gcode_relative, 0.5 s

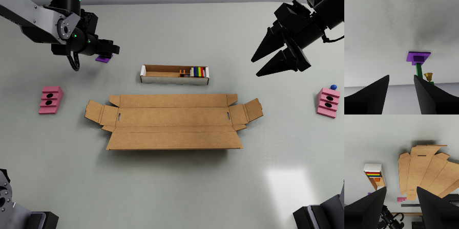R 333 -207 128, 1 62 -79, -100 2 0, 50. L 494 206 61, 68 -20 -71, 28 96 -1, 40. Camera -88 8 471, 62 -1 -78, -2 -100 0

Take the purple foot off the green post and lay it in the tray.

T1 G91 G1 X0.0 Y0.0 Z0.0 A0.0 B0.0 C0.0 S49.9
T2 G91 G1 X9.2 Y22.5 Z-9.6 A-0.7 B-2.0 C-2.1 S40.2
